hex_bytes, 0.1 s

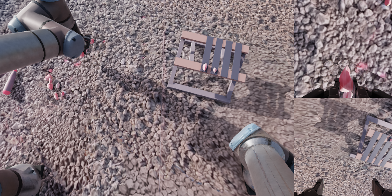R 523 346 332, -4 88 47, -100 -1 -5, 87. L -302 693 488, 0 100 0, -99 0 -12, 25. Camera 764, 1 94 34, 100 -1 0

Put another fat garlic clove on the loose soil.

8008008008008008000007C07DA81880C7FE824FEE
